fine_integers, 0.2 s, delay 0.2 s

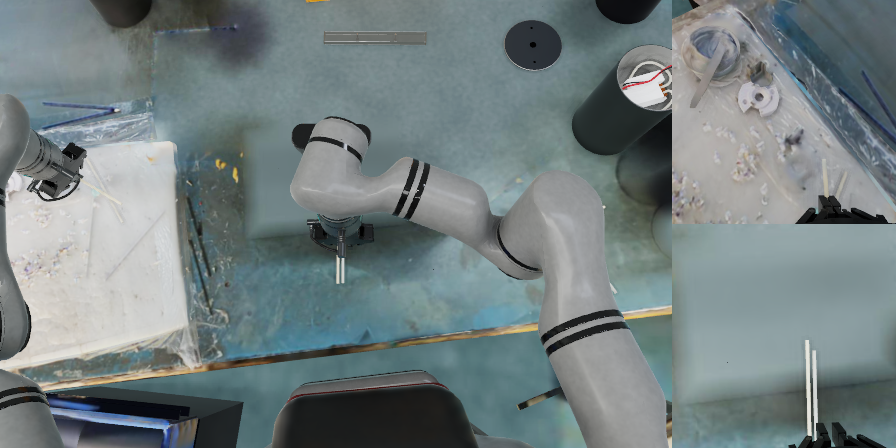R 319 -5 36, -5 0 -100, -11 -99 0, 11. L 478 423 48, 18 19 -97, 81 -59 4, 3. Camera 148 -18 840, 24 3 -97, -10 -99 -6
31944,-484,3609,-31345,1807,710,1069,47759,42321,4759,-26979,-13825,-3798,321

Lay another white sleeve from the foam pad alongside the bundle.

31131,-5421,4232,-31379,517,713,1472,46236,37336,5190,-28023,-11818,-3970,0
